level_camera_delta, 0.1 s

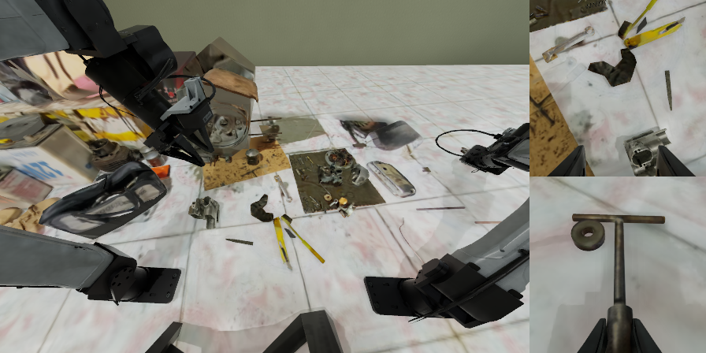R 810 434 413, 60 61 52, 66 0 -76, 16. L -139 224 246, 54 83 -13, -21 -1 -98, 44. Camera 464, -1 78 63, 100 2 0

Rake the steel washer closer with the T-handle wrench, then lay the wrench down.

R475494479495499506484 L500500500500500500501
